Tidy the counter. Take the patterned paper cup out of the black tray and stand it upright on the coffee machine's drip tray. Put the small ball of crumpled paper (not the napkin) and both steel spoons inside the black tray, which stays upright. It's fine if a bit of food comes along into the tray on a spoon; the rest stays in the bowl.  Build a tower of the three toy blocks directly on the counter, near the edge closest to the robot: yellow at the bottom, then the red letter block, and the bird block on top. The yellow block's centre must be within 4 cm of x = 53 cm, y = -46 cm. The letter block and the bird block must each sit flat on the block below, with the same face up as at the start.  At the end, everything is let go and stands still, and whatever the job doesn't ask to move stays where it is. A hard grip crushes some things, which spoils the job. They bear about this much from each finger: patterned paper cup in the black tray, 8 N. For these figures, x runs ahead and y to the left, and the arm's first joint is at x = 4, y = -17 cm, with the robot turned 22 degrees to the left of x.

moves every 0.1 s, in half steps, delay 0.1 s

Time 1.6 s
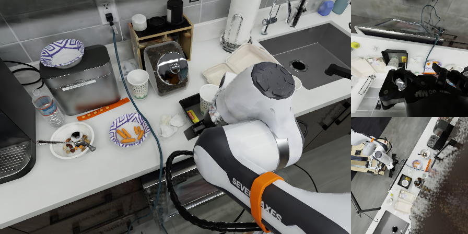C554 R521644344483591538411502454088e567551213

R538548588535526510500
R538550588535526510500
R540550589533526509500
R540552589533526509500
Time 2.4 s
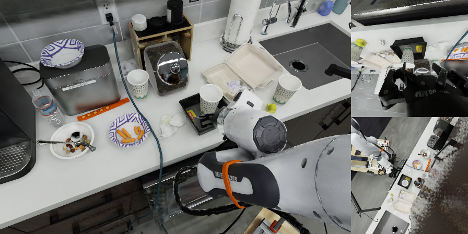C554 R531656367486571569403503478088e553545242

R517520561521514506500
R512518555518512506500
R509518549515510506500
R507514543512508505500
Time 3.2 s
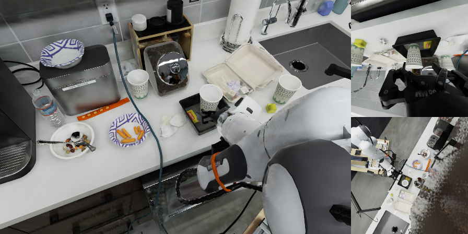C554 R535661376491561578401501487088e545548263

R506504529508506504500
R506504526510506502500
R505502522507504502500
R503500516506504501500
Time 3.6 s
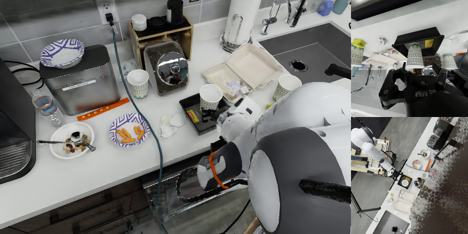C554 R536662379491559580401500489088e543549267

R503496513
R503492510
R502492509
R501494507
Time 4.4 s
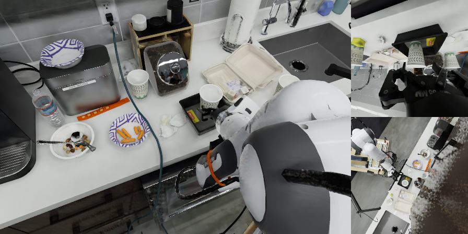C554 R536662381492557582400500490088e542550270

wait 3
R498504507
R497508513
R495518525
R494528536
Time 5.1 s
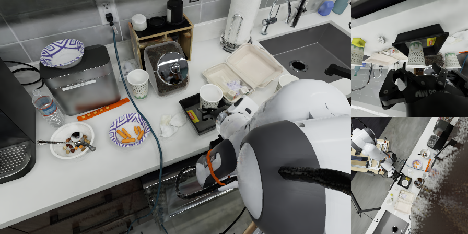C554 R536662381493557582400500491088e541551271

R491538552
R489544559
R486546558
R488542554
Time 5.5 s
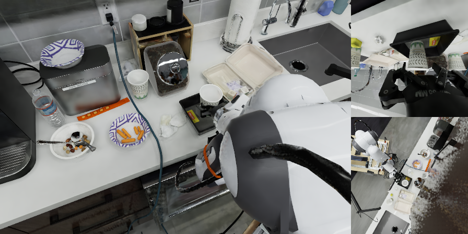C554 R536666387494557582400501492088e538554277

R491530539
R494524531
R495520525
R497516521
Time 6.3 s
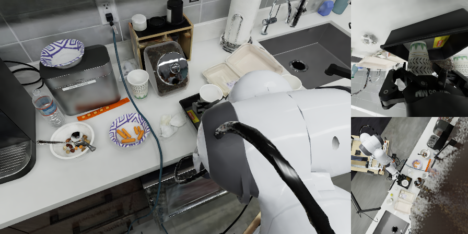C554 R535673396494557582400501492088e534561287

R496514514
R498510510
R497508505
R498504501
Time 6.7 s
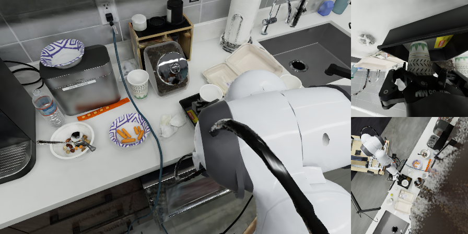C554 R534674398495557582400501492088e533562288

hold
hold
hold
hold
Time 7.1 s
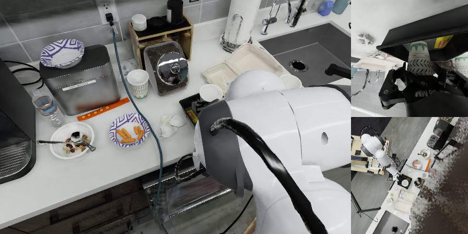C554 R534674398494557582400501492088e533562289

hold
hold
hold
R497498500
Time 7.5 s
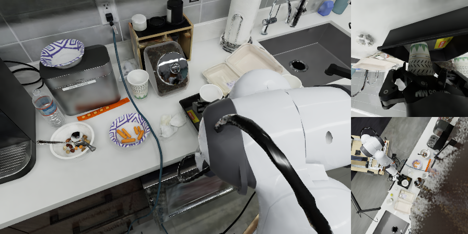C554 R535675398493557582400500491088e534563289

hold
hold
hold
R500500500498500501492
R500500500498500501492
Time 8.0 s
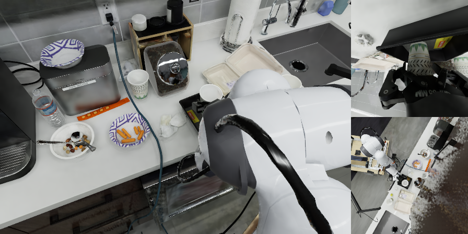C554 R534674398492557582400500490088e534563289

R502500499500500500493
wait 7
R499498498
hold
R499490498
R499482498
R499464498
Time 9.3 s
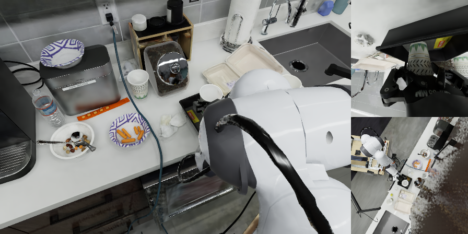C554 R534674398492557582400500490080e535562289

R497446497
R499422496
R500406490
R501386473
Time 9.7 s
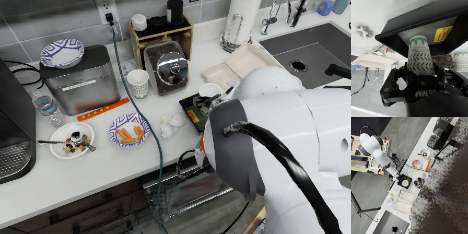C554 R534667400492556583400499491080e536559285

R502374452495498497500
R500396438493498498500
R500424430494498499500
R499458436494500499500
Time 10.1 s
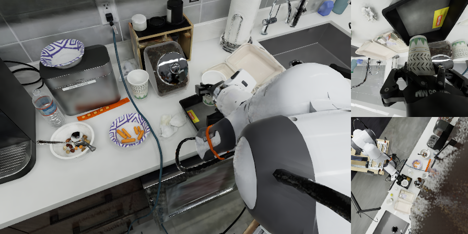C554 R535650398492555583400499491080e542551271

R501484448493500498500
R499500464493500498500
R498504476
R499504486
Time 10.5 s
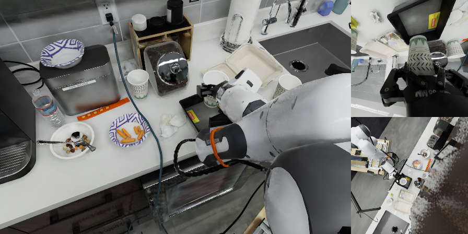C554 R535646392491556582400499490080e545547262

R500504490
R500504490
R500502490
R498500491
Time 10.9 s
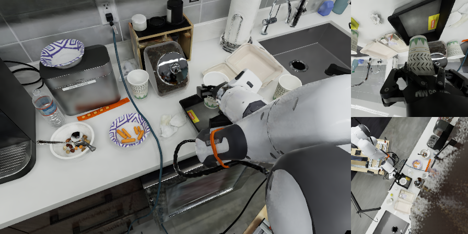C554 R535647391492557582400499490080e545547261

R499498493
R500498497
hold
hold
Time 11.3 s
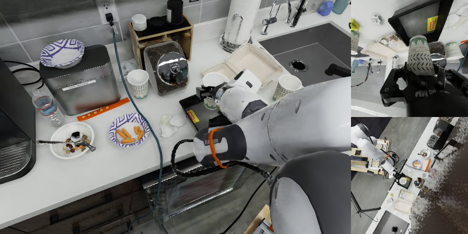C554 R534647390492558581400500490080e546547260

hold
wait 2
R454500507502492499500e488502510
R331496515502468496500e464508522
R150490500502436493500e426514535
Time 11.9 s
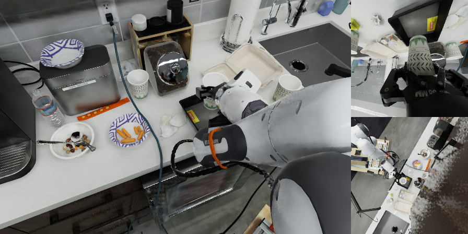C554 R532646390490558581401500488080e545547260

R189492502503446495500e430514534
R288500506502464496500e445514534
R200506462503448495500e418522539
R278510473502460493500e435520535
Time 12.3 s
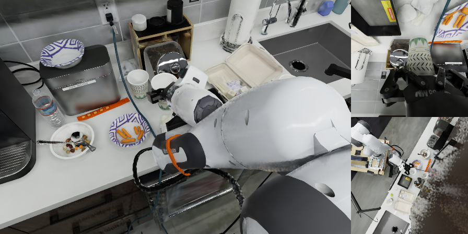C554 R488644386469558576408501461080e538548261

R095504372502428496500e396530528
R189508396502446499500e415526526
R287510429502464499500e434522523
R211512344500448500500e413530514
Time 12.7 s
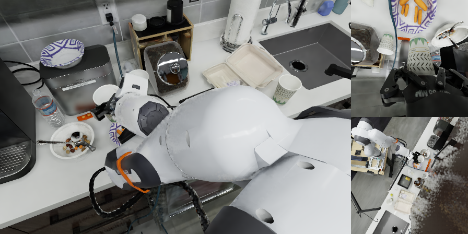C554 R441642369449558563424503436080e528549261

R288512384500460500500e432526515
R184506260498438504500e405534498
R269510320497454505500e424530503
R258508269494450505500e418532495
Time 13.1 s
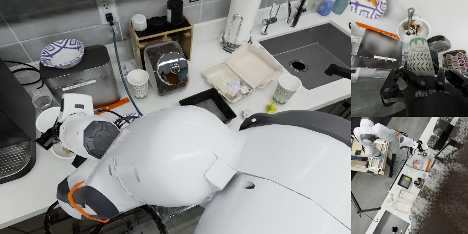C554 R404641342434558548443503418080e520552260

R345514356495468504500e440528503
R374512375495474504500e447526502
R425514440497488503500e462520511
R457514479497494503500
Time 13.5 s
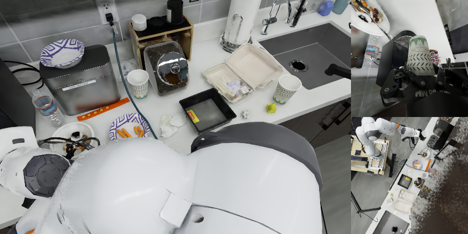C554 R380641314425558532461501408080e513554257

R474516503
R484516516
R488516520
R487514516
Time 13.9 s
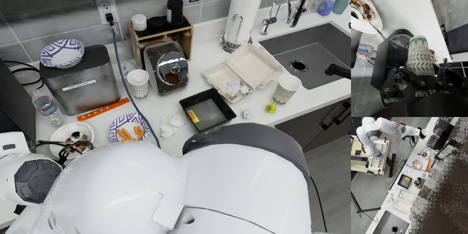C554 R377641311424557531463501407080e511554258

R486512511
R488508505
R491504502
R496500498
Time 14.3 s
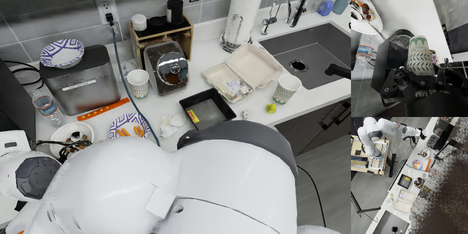C554 R376643313424558531462500407080e510556259

R499496498
R502494499
R504496499
R504496499
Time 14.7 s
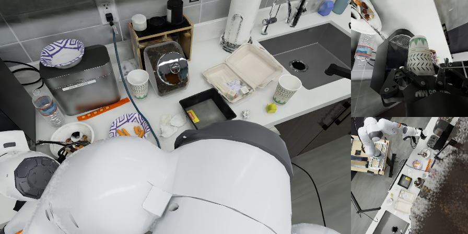C554 R375643313424558530462499407080e509556260

R504498499
R504498499
R506500498
R506500498
R506500498
R506500498
R506500498
R504500499
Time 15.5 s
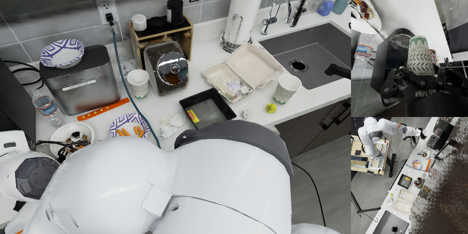C554 R375643313424557531463500407080e509556260

R504498499
R503498500
R502496499
hold
hold
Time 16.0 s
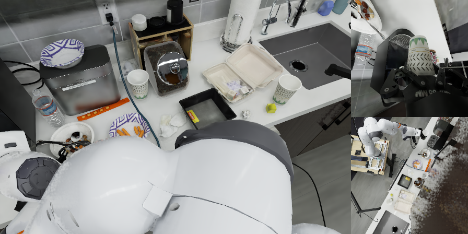C554 R375643313424557531463500407080e509556260

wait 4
R497506505
R492510509
R482522522
R473532533
R457550551
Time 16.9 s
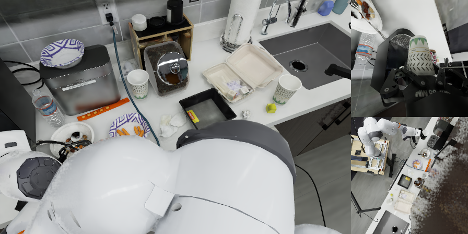C554 R376643314424557531463500407080e509556260

R441562564
R429568571
R418566573
R408562571
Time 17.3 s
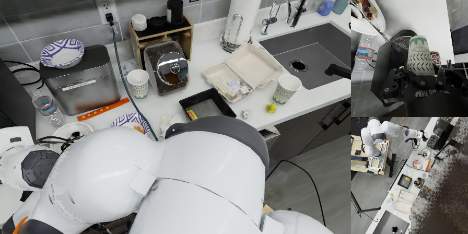C554 R372650321425558531462501407080e504561265

R413552561
R410540554
R409530547
R409522541
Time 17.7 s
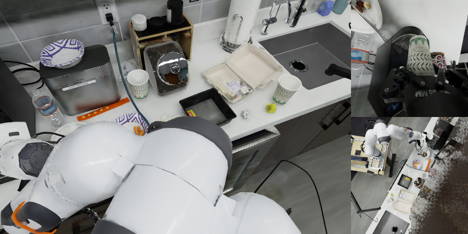C554 R363656329425558531462500407080e497569272

R416520536
R431518526
R441524520
R447528518
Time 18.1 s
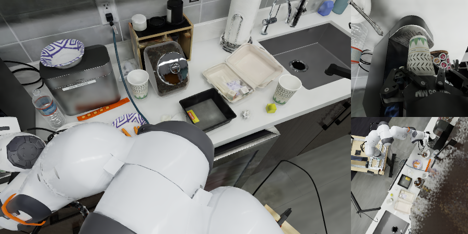C554 R355656333424557531462499408080e493575274

R459534513
R468536511
R476532509
R484530508
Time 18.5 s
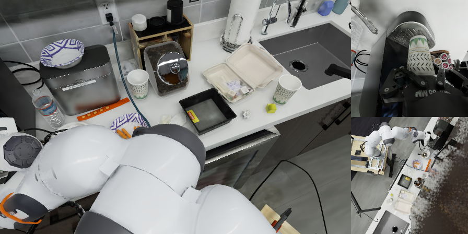C554 R352659334424557530462499408080e490579275

R487528506
R489528506
R493528504
R495530504
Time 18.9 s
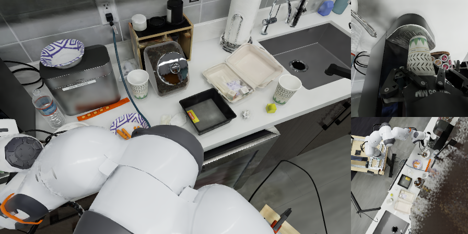C554 R352661334424558530462498408080e490580276

R495530504
R495526504
R495520504
R494516505
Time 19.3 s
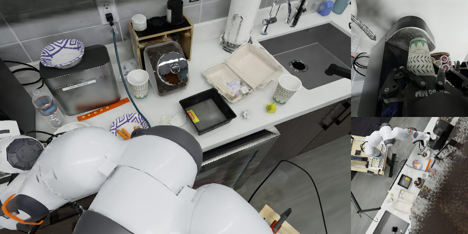C554 R352662333424558530462498408080e489581276

R494516505
R494516505
R494514505
R494510505
R493504504
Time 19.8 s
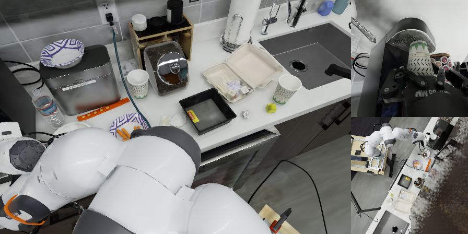C554 R352664334424558530462499407080e489582276

R493498504
R494496502
R496496501
hold
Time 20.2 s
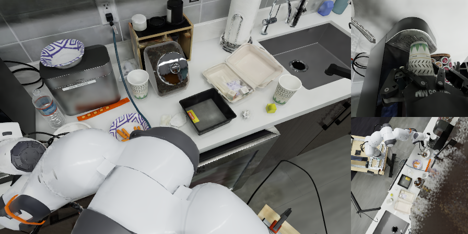C554 R351665334424557531463500407080e488583277

hold
hold
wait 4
R502500499499502498508
R502500499499502498508
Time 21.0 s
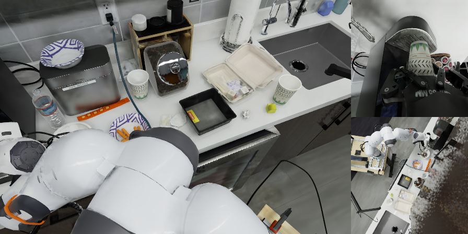C554 R351664334424557531463500407081e488583277

R502498499499502498507
hold
R506498498
R510498497
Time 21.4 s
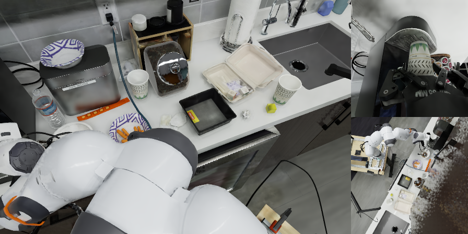C554 R351665334424557531463501407088e488583276

R524498491
R536496484
R556494477
R577488471496502498500
R600480480491506486500
R616472490487510477500
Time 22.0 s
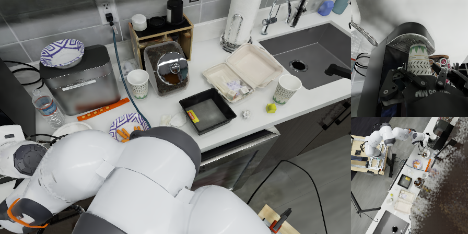C554 R355665332424558531463501407088e490580275

R610470495485510476500
R609466506480512467500
R608470515477514459500
R607474526475516453500
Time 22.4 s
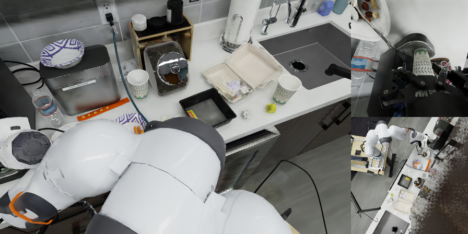C554 R367662334434569530459500409088e497570273

R605474530475518453500
R596478532472518453500
R588484534470518454500
R580492535469518456500
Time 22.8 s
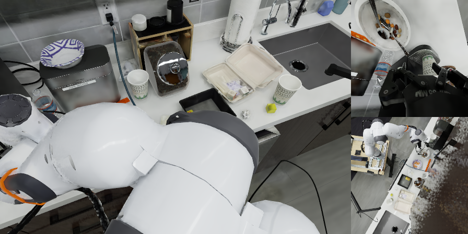C554 R382659340456586525452501413088e503564270

R576500539469516459500
R572506544469516459500
R566512549467516460500
R559518553467516460500
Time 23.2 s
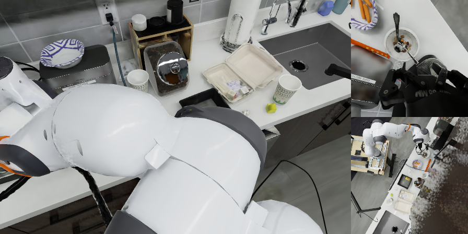C554 R395658346480597514445500416088e504564271

R549522550468516464500
R530522543476514473500
R522522539479512478500
R517520533481510480500
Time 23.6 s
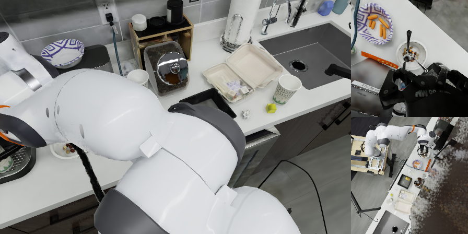C554 R406659352499600501440500420088e500571278

R516514529483510483500
R513512528486510486500
R506510523490508490500
R505510522491508492500
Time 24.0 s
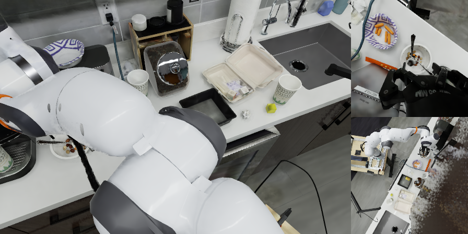C554 R409660354509599494438501422088e495579283

R507510521492508494500
R509508521491508492500
R512508521491510492500
R511510522492510494500
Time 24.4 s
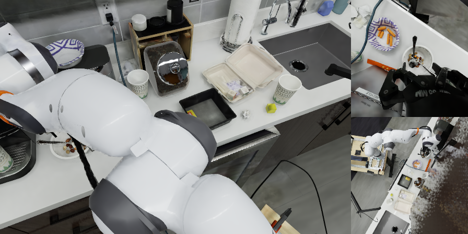C554 R411660356514598490437501422088e493585285

R507510521495508497500
R503510516496506498500
R500508513497506500500
R500506510497506500500
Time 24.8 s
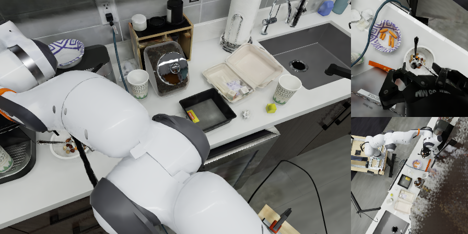C554 R412661357517598488436501423088e491591288

R502506509498506501500
R502506509498506501500
R504506507
R501506504
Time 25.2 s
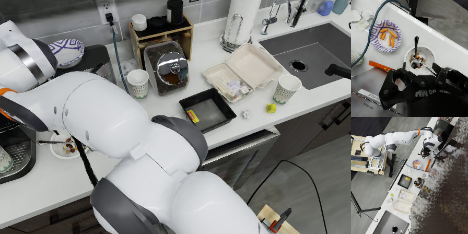C554 R412661358517598487435501424088e490592288

hold
hold
R496498495
R499498496
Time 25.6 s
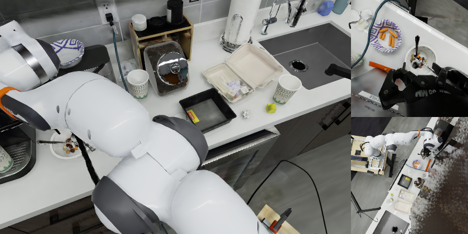C554 R412662359516598487434501425088e490593289

hold
hold
hold
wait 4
R503506497500498500460
